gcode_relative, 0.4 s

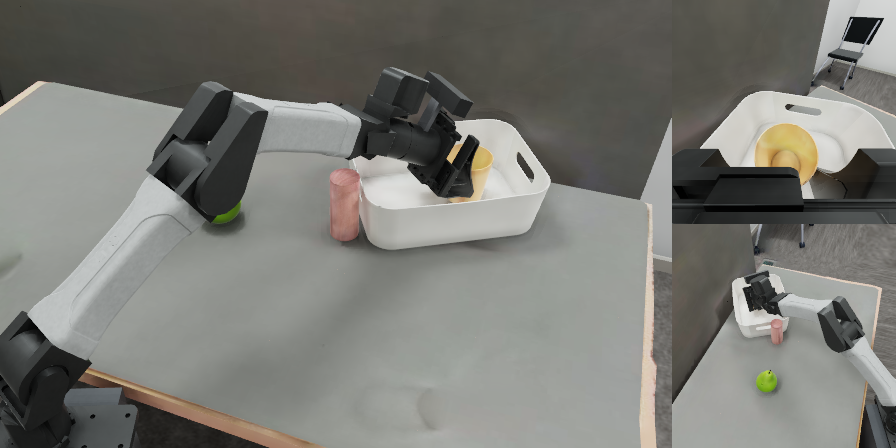R 534 426 36, 82 33 -47, 37 -93 1, 62. Camera 313 -457 688, 3 77 -64, 100 -3 0

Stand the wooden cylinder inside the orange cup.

G91 G1 X-0.3 Y0.2 Z-0.7 A0.0 B0.0 C0.0 S74.0
